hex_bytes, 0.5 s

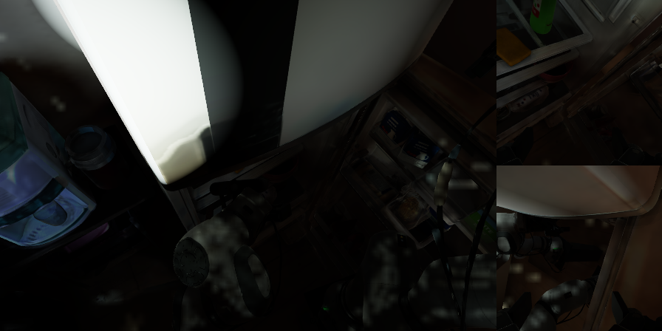R 405 407 416, -56 76 -34, 48 63 61, 89. L 48 730 294, 39 73 56, 91 -40 -11, 89. Camera 906, 0 87 49, 100 0 0

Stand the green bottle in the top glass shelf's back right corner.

80080080080080080000092171CA977C398BA77006
